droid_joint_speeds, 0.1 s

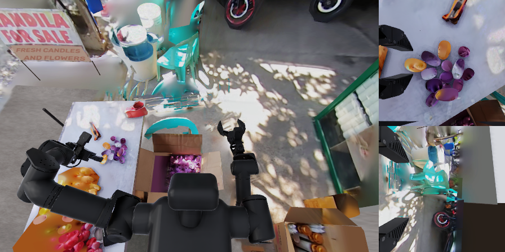R joints 2 -7 -3 -121 -8 36 7, 591 -232 174, 96 14 -24, 15 -99 -1, 108. L joints 19 123 -31 -93 89 14 -28, 358 573 85, 21 -8 -97, -44 -90 -2, 50. Camera -39 3 1198, 49 1 -87, 2 -100 0

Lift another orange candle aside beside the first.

[0.00, 0.00, 0.00, 0.00, 0.00, 0.00, 0.00, 0.00, 0.05, 0.00, 0.06, 0.02, -0.03, -0.04, -0.04, 0.53]
